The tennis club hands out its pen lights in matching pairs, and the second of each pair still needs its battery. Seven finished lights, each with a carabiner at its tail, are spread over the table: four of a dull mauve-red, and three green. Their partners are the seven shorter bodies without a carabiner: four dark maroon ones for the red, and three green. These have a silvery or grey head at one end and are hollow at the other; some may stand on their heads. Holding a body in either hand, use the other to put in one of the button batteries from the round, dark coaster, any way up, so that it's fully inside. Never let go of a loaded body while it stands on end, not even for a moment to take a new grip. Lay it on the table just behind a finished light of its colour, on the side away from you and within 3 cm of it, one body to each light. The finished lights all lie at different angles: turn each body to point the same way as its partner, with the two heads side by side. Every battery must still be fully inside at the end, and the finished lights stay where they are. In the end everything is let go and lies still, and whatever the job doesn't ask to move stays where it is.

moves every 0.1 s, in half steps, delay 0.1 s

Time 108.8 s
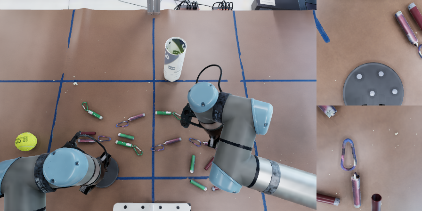C569 R561687295540591485536500593012 L455688262499600500548500588022

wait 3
R498510500
R496520502
R494530502
R494538502
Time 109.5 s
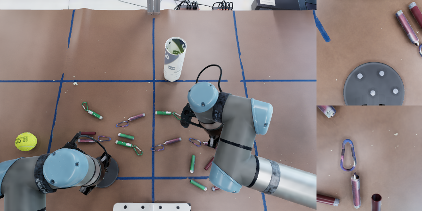C569 R561688295540591485536500593012 L455688262499600500548500588022

R494536500
R494532498
R494528498
R496524498
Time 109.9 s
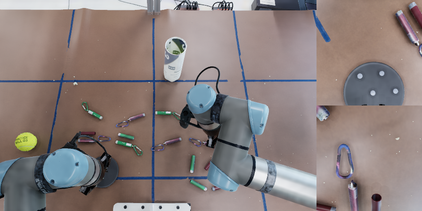C569 R561692296540591485536500593012 L455688262499600500548500588022

R496522498
R496520498
R496518496
R496516496
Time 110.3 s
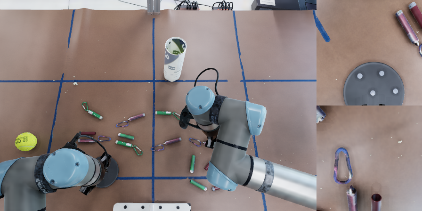C569 R561694296540591485536500593012 L455688262499600500548500588022

R496512496
R496510496
R496508498500502500514
R498506498
